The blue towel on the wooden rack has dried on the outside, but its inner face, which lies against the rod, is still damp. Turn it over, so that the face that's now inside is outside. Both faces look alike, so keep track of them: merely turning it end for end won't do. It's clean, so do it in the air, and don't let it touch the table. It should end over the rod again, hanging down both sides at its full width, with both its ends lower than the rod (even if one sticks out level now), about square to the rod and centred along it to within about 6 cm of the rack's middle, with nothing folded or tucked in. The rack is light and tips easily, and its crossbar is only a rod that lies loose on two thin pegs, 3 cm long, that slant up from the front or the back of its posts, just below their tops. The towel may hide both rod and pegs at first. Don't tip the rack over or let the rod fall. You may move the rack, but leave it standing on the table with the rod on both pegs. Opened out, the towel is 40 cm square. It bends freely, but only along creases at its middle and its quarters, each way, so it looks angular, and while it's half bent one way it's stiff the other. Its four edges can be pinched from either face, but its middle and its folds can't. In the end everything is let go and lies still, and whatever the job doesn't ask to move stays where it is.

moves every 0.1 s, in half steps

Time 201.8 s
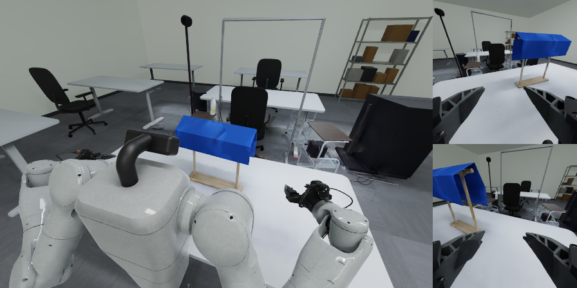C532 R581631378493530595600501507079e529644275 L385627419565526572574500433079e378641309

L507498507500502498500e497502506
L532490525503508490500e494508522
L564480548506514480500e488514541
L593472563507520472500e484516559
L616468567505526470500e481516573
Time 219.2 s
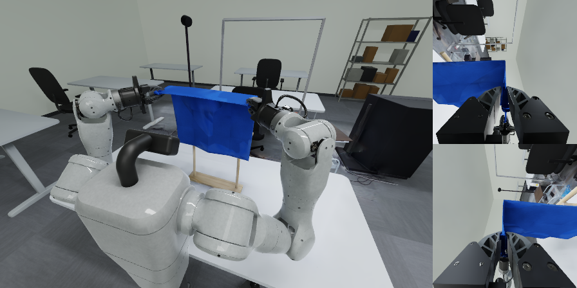C532 R526551399458496591502600505009e557631326 L447552436587496550498400495009e381631387

R500532502494500503492 L500528502
R500532502494500503492e494516473 L500528502496500502492e486512479
R502530504e495514471 L500530504494500503492e482510478
R502534504494500501492 L500532504494500503492
R502534504492500501492 L500530502496500504492
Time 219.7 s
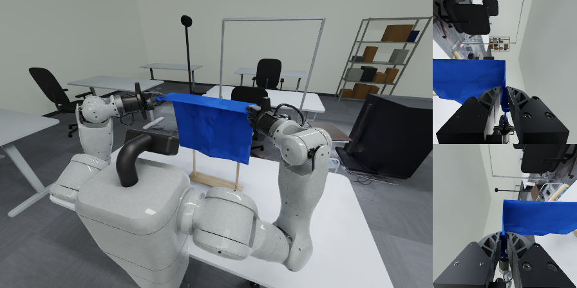C532 R527559399458499591500600501009e554635321 L447559437587499550499400500009e380634382

R502532504494500501492 L500530502496500504492
R502532502494500501492 L502530504494498503492
R502532502494500503492 L502530504494498501492
R502528504 L500528502496500502492e488510479
R503528508494500503492e500506474 L501526508494500503492e483502484
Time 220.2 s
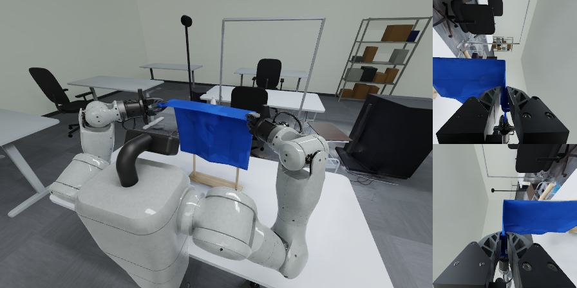C532 R527565400458502591498600497009e551639318 L448566438587503550501400504009e379637379

R505526513492500503492e508498475 L505526514491500505492
R508530517488500503492 L508526517489500505492
R508528519490500503492 L506526519489500505492
R508528519490500503492 L506526517491500505492
R506528517490498503492 L506526519491498505492
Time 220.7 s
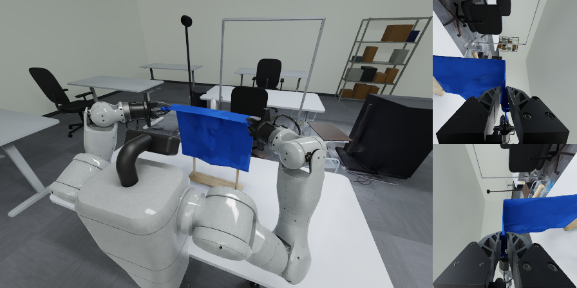C532 R529571404458507590495599489009e552639316 L449572441586510549505401511009e378636379

R505520511492500503492 L503516512494500503492
R507512515492500503492 L505510514494500503492
R510510523492500503492 L508506523492500503492
R512508527490500501492 L512506527490500503492
R512506527490500503492 L511506529489498505492
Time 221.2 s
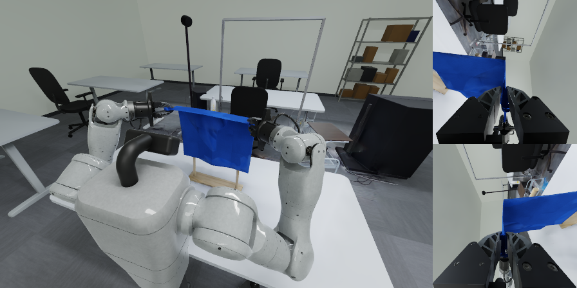C532 R531574409457513589491598482009e554636317 L452574446586516548508402518009e377633382

R512504527492500503492 L512506527491500505492
R506504517 L506504517
R506502517494500501492 L506504517494500503492
R510502523492500501492 L508502523494500503492
R512504527492500501492 L512502527492500503492
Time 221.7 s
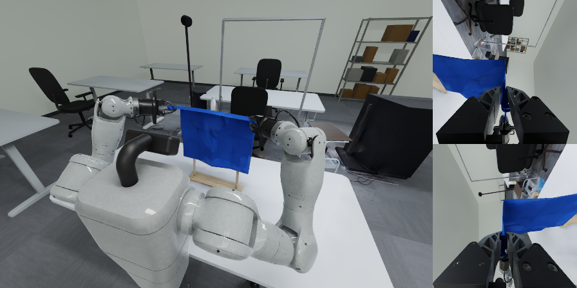C532 R533574415457517589489596476009e557633320 L454575452586521547510403524009e378629386

R514504527492500503492 L512504527492500503492
R510504523494500501492 L508502521494500503492
R510506521492500501492 L508506521493498505492
R510512523490500503492e502490520 L510510523491498505492
R510512523492500503492e500492522 L510512523492500503492
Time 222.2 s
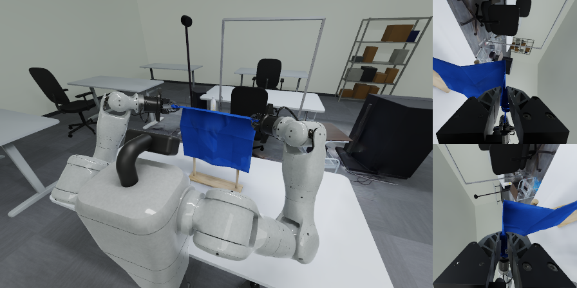C532 R536576420457522587486594470009e558630324 L457577457585527546513406530009e379625390

R508510523494498503492 L508512523492500503492
R506508517494498503492 L506510519494500503492
R505510513494500503492 L505510514494500503492
R505514513494500501492 L503514512494500503492
R505516513494500501492 L503514512494500501492
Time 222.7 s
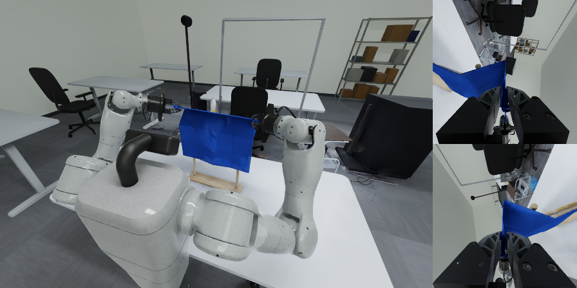C532 R538579424455525586484592465009e559628326 L458580461584531544516408535009e380623393

R505514511 L503514510494500501492
R505514509496500502492 L503512510
R503512508 L503510510496498502492
R503510508496500502492 L503510508
R501508506 L501506506
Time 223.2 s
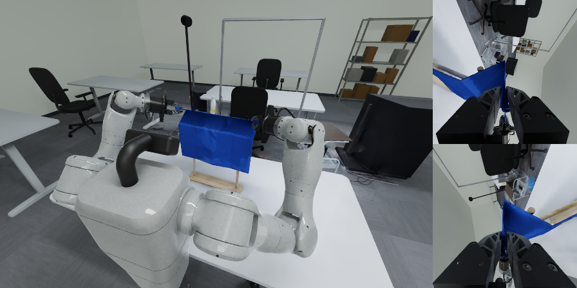C532 R539581426455527585483591462009e559628327 L459582463584533543517409538009e381623393

R502508504 L499508506498500502492e492494499
R502510504 L500510504e492494499
R502512504498500502492 L500508504
R500512504 L500508504498500502492
R500512504496500502492 L499510506
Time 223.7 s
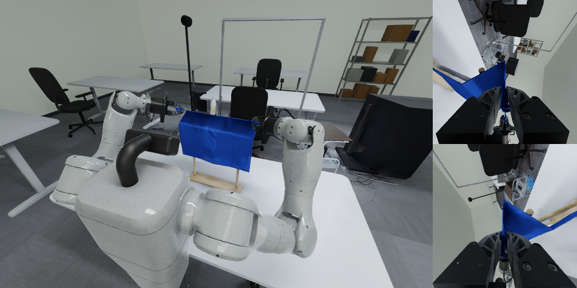C532 R539582427455527585482591461009e558629327 L460584464584535543518410539009e380622393

R502512504 L500510504
R502512504 L500510504498498502492
R502512504 L500510504
R502514504 L500508504498500500492
R502512504496500502492 L500508504
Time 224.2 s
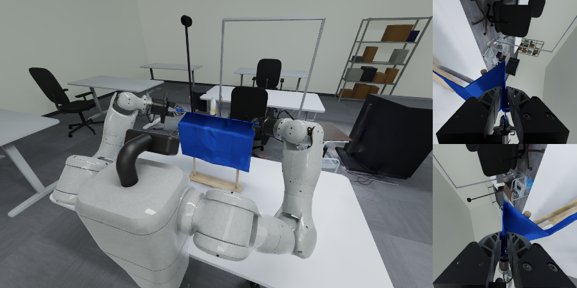C532 R539585427455529585482590460009e558629326 L460586464583536542518410540009e380623393

R500512504 L500510504496500502492
R500510502 L500508504
R500508502 L500504502
R500506502
R500504502
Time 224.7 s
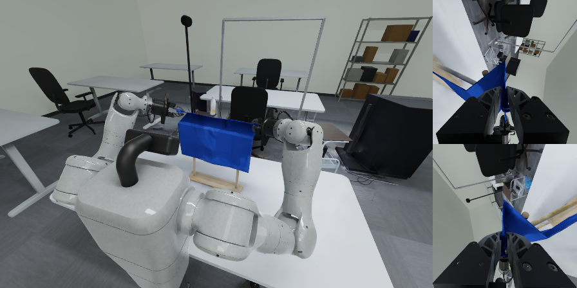C532 R539586428455529584481589459009e558629326 L460587465583537542519411541009e380623393

R500504502
R500504502
hold
hold
hold
R502502502500500500522 L500500504500498500522
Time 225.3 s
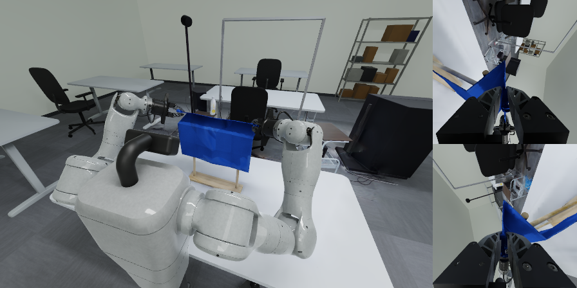C532 R539586428455529584481589459011e558629327 L460587465583537542519411541011e380622393

R502502504500498500522 L499500506500498500522
R507484515504500498530 L505482514504500496530
R512464525508500497517 L510466523509500495517
R515456532511500495520 L514462527511500495520
R517458534511500495513 L516462528511500495513
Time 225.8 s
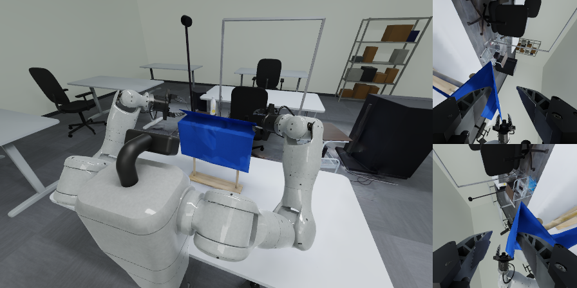C532 R541581433455526585484592463053e559626331 L462581469584532544516408537053e383620396

R515462536513500495515 L517466532511500495516
R517466538513502495510 L517468534513500495510
R515478534510500497505 L515478532511500495505
R514484527508500497500e489494527 L512486527508500497500
R514488525508500497500e488496525 L512490525508500497500
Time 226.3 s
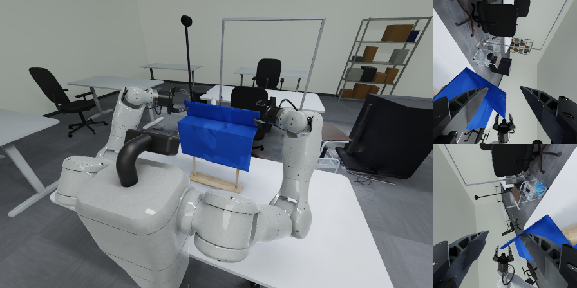C532 R545576442456521587488595472065e558623337 L466575477585525546513405528065e388618399

R508486519508500499500 L508492519506500497500
R512492519508502499500 L508500519506500497500
R512498523508500497500 L510502525508498497500
R512504525508500497500 L512506527508500497500e524512502
R510500519506500497500 L508506519506500497500e524512500
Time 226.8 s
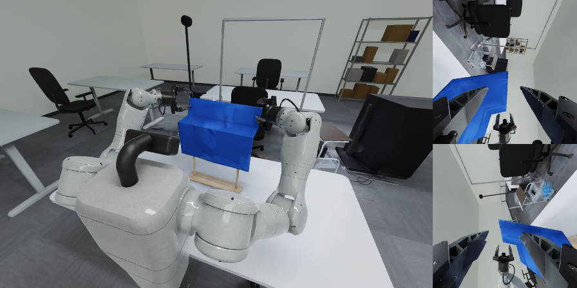C532 R547576447456515589490597479065e556623340 L469575482586519548510403521065e391618400

R524484496502500498506 L478486516500500496505
R542464476502502500506 L452470516500500498505
R550452460502504498507e516480496 L439456508502498498507
R541452452e517480494 L442456495502498500505
R531450447502502500505 L443456485502498500506
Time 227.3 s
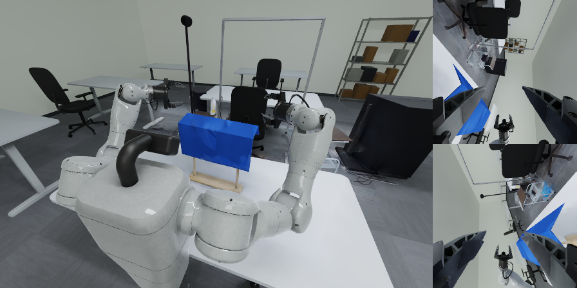C532 R554569440456515588491597479075e559619339 L459568483586519547510403521075e389615401

R527452444 L444456479
R517468465 L465472489
R509484487 L488488499
R505494494
R507496495
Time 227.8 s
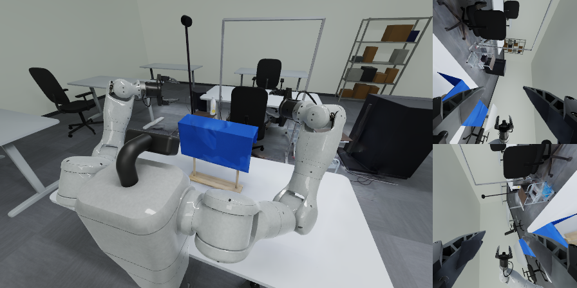C532 R556564435456515589490597479077e561618338 L453564481586518548509402520077e386613401

R506496497
R504496496
R502498498
hold
hold
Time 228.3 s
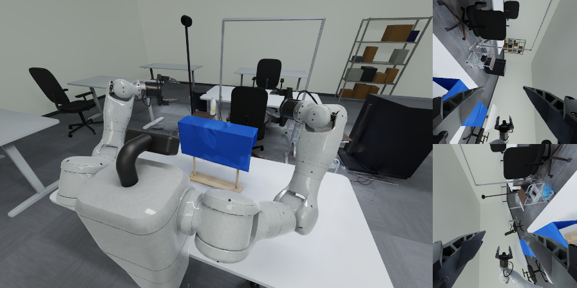C532 R557564435457515589491597479077e561618337 L453564481586518548509402520077e386613401

hold
hold
hold
hold
hold
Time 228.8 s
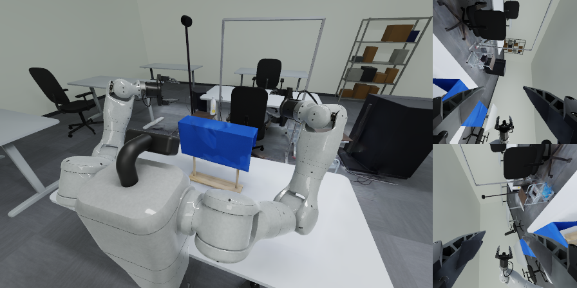C532 R557564434457515589491597479077e561618337 L453564481586518548509402520077e386613401

hold
hold
hold
hold
hold
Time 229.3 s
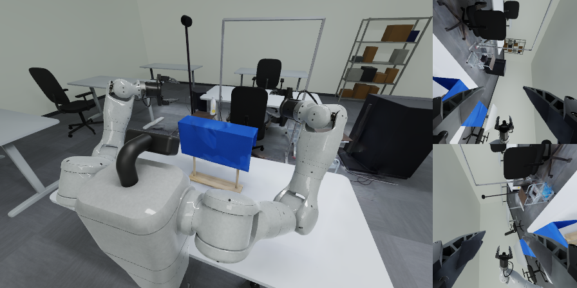C532 R557564434457515589491597479077e561618337 L453564481586518548509402520077e386613401

hold
hold
hold
hold
hold
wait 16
done
